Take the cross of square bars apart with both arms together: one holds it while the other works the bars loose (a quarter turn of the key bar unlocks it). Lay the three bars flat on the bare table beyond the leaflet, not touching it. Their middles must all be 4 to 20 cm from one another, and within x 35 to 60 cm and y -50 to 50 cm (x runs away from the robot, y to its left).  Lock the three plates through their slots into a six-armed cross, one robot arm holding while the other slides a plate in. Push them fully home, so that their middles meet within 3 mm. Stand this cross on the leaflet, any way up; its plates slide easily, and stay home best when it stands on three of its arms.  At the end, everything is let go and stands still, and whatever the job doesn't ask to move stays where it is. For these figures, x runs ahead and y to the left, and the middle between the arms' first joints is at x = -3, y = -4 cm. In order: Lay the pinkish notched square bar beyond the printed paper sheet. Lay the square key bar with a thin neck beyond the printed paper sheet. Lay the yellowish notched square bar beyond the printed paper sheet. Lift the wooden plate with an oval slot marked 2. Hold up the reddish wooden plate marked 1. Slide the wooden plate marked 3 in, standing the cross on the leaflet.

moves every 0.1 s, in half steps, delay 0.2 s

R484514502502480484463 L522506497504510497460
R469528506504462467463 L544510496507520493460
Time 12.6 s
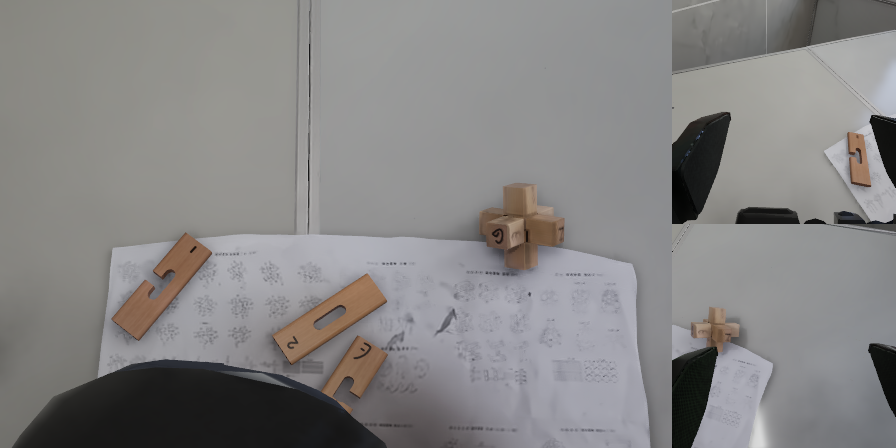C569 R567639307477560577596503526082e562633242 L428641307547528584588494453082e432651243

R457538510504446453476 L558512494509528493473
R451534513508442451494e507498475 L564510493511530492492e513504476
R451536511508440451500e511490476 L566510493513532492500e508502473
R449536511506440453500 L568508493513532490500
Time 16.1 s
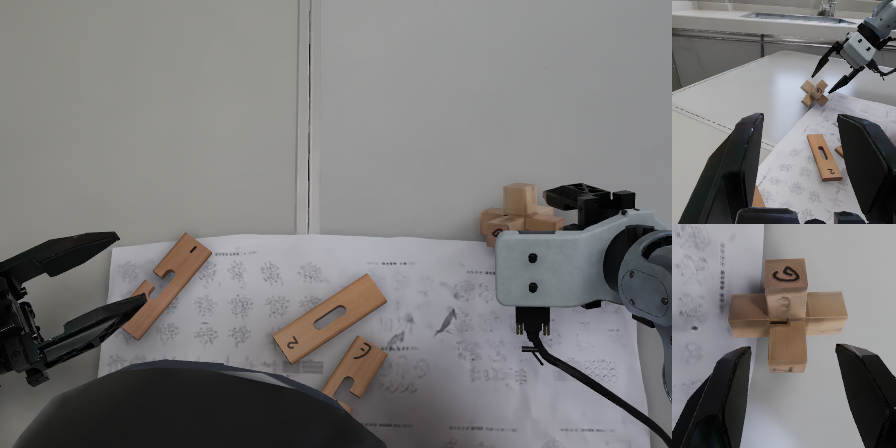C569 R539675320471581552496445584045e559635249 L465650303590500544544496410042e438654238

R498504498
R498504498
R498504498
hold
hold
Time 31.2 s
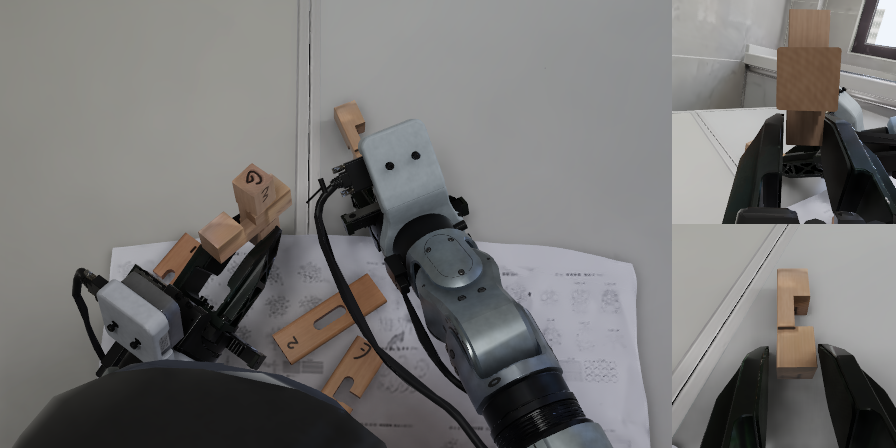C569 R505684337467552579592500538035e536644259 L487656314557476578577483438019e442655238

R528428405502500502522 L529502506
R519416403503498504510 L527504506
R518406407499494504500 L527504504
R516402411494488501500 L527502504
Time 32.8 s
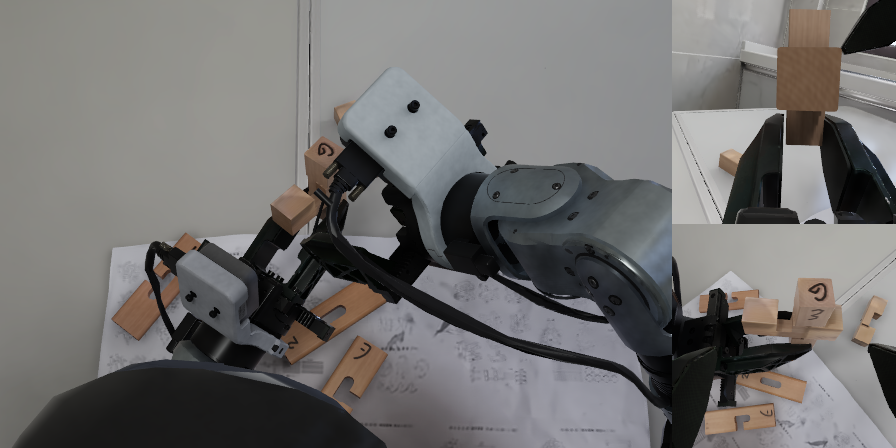C569 R500646313441571538563511577081e551623269 L498657319557477579578483439019e450657244

R504500501 L506496499
L504496499
hold
hold
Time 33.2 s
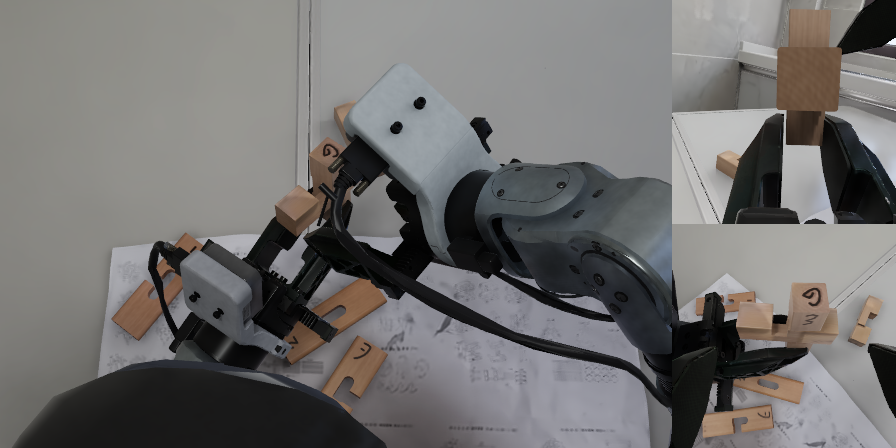C569 R501646314442571540565511575081e552623269 L499657319557477579577484439019e450657245

hold
hold
hold
R489510508498510502500
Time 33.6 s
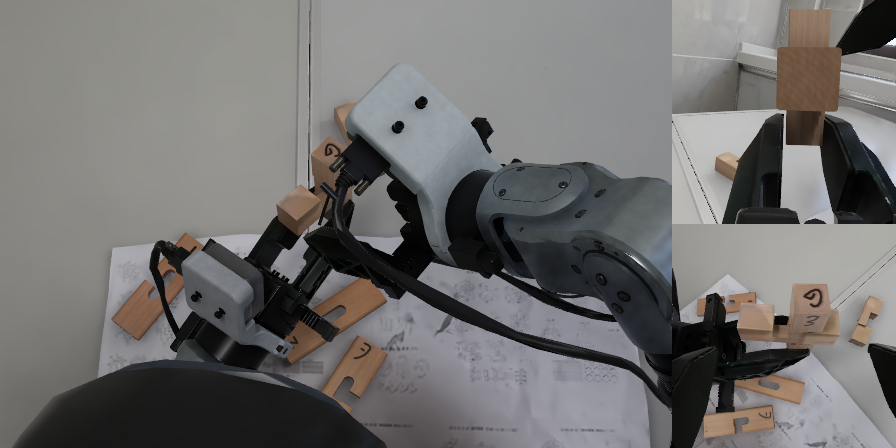C569 R501646314441571540565512575081e552623269 L499657319557477578577484439019e450657245

R475522511496518503500
R472528514496516503500
R482528515498510498500e490504503
R488526516e504492503
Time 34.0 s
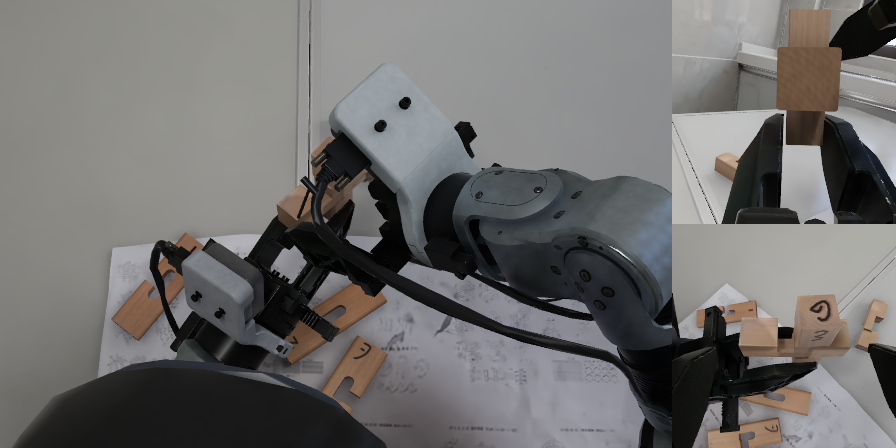C569 R497648315442570542569514571081e549626270 L499657319558477578577484439019e450657245

R479526511
R478516505
R488508504
R496500503
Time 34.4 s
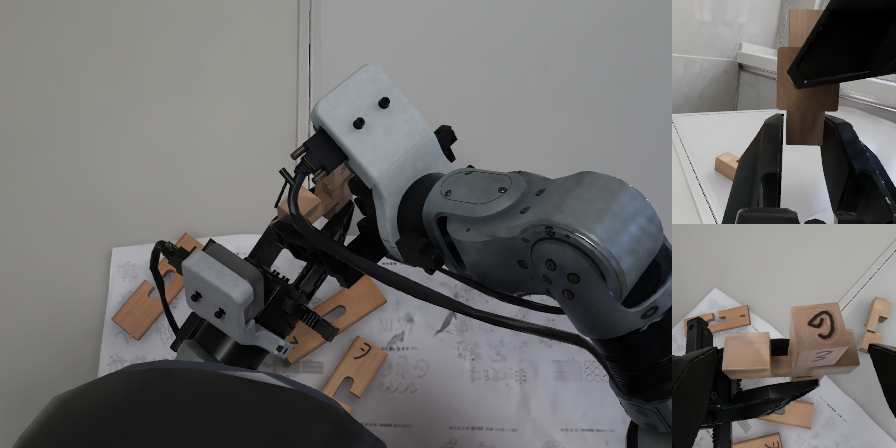C569 R495652318444571544572514568081e547627270 L499657319558477578577484439019e450657245

R496498501
R496498501
R496498501
hold
hold
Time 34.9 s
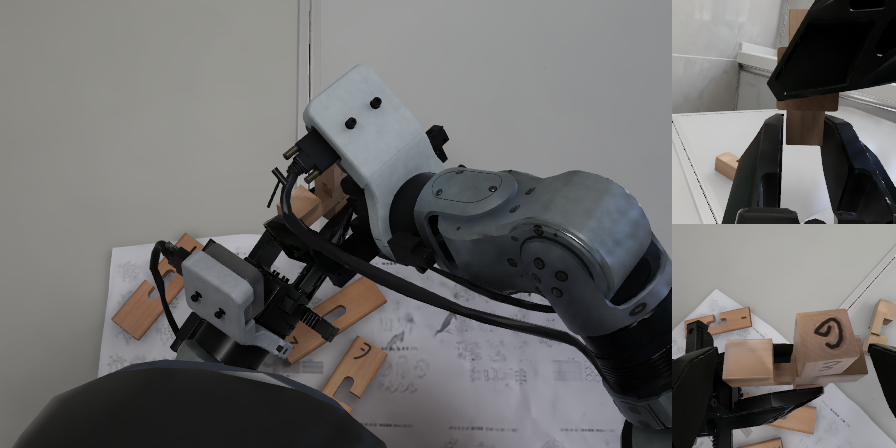C569 R494653318444571544572514568081e547627270 L499657319557477578577484439019e450657245

hold
hold
R500500500500500500460
R500500500500500502460
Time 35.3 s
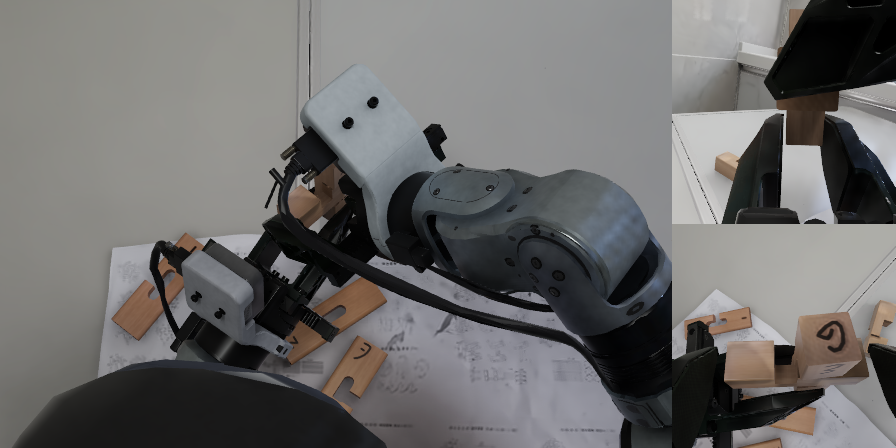C569 R494653318444571544571514569081e547627271 L499657319557477578577484439019e450657245

R500500500500500500460
R500500500500500500460
R502502500500500500460
R500502500500500500460
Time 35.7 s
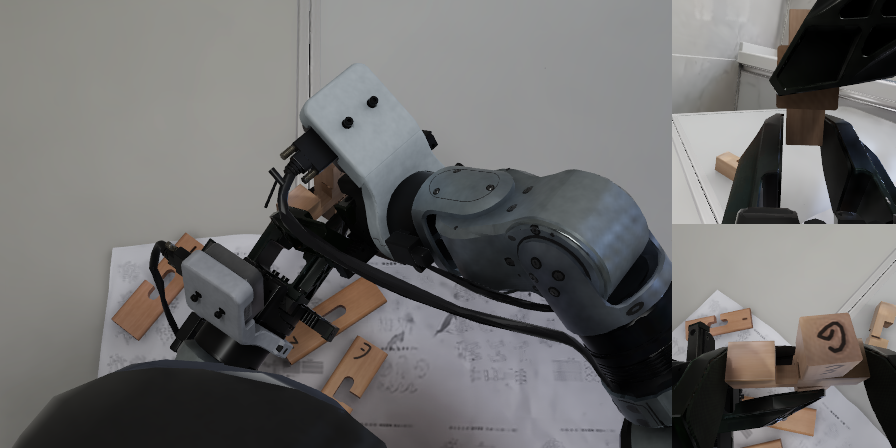C569 R494653318444570544571514569065e547627271 L499657319557477579577484439019e450657245

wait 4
R513498488 L489502512
R523494477 L477506523
R544498484 L464512535487502512490
R554502497 L453518541473500524490
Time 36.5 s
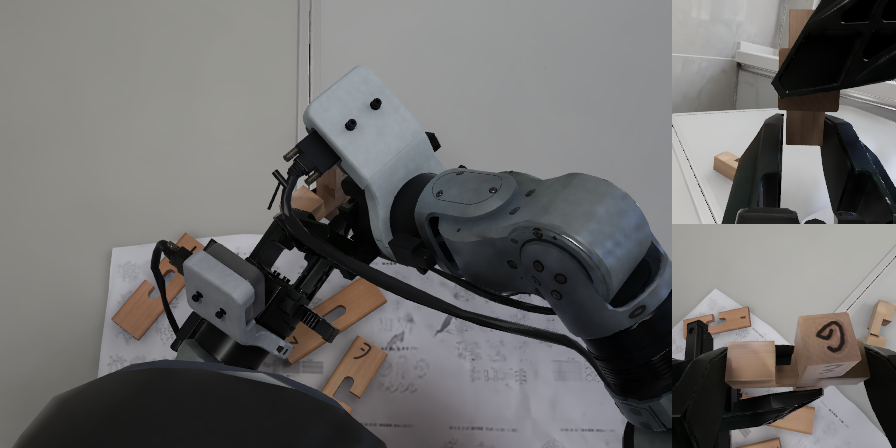C569 R496653318445570545572513568065e548626270 L499657319559477577576485437019e449657245

R566512523 L460522536459504538490
R568518537 L468522531453504543490
R572538553506514499490 L469524528452504545490
R573546563514526498490 L469524528450504545490
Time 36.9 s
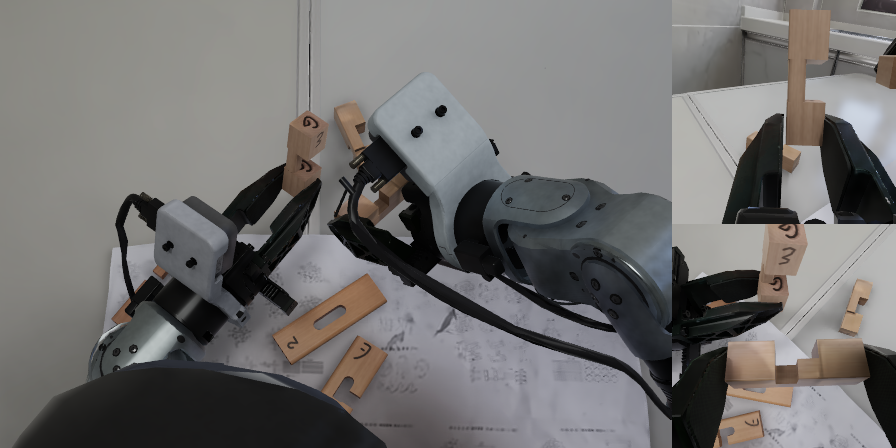C569 R505654318444570544571514569065e554625266 L493661325563499578577489438019e441655249

R561556566522542497490 L465526525448504545490
R556562569526552495490 L463528523448504547490
R545566567528556496490 L460530519448504547490e508458588
R549566568529556494490 L458534520448504547490e520452590
